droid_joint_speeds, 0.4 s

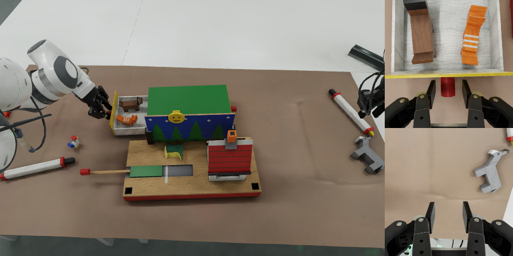R joints 4 -17 -16 -122 -4 106 -12, 462 -509 264, 0 0 -100, 7 -100 0, 40. L joints -18 17 15 -115 -34 128 109, 602 345 51, 2 -37 -93, -100 -7 0, 45. Camera -2 -10 827, 57 2 -82, 4 -100 0

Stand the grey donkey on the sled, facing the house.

[0.00, 0.00, 0.00, 0.00, 0.00, 0.00, 0.00, 0.54, 0.02, -0.10, 0.05, 0.03, 0.08, -0.13, -0.03, 0.50]
